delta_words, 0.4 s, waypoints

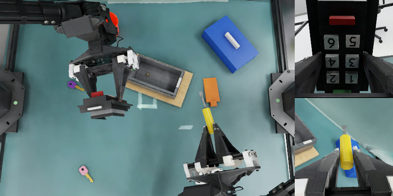R 138 573 51, -15 13 98, 73 -65 20, 15. L -91 551 116, 13 -2 -99, -96 25 -13, 48. Camera 769, -1 98 21, 100 1 0

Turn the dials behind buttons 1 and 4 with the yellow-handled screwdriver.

R left 11 up 1 away 39 tipnear 10 cw 5 tipright 6 close 15 L left 67 down 1 near 35 tipnear 1 cw 2 tipleft 9 close 44
